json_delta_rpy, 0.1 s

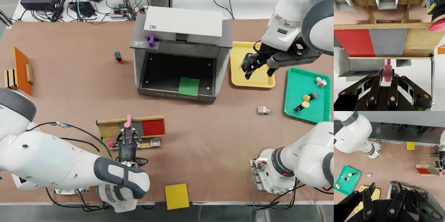R 244 -286 491, -17 -2 -98, -14 99 0, 70. L 146 207 206, 98 6 -19, -7 100 -1, 26. Camera -88 16 1042, 35 1 -94, 0 -100 -1

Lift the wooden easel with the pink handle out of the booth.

{"left": {"position": {"x": -0.4, "y": -0.2, "z": 0.0}, "grip": 0.01}}
